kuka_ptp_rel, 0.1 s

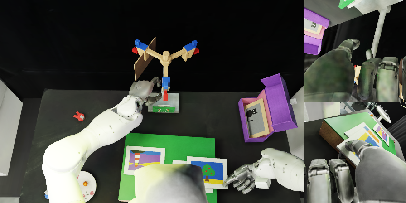R joints 104 -59 -60 89 1 38 -23, 251 -237 59, -52 85 -11, 6 17 98, 2, tips -41 -92 191, -38 -99 191, -22 -77 99, -1 -79 92, 17 -86 81. L joints 88 -27 -16 67 -76 -20 -17, 639 31 163, 35 -53 -77, 93 20 29, 27, tips -45 81 195, -43 115 196, -20 76 100, 0 78 94, 19 84 83. Camera 49 44 1232, 45 1 -90, 2 -100 -1

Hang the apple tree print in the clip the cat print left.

R: PTP_REL {A1 0.77, A2 0.58, A3 -1.44, A4 0.03, A5 0.11, A6 -0.14, A7 0.86}
R: GRIP(0.0)
L: GRIP(28.2)
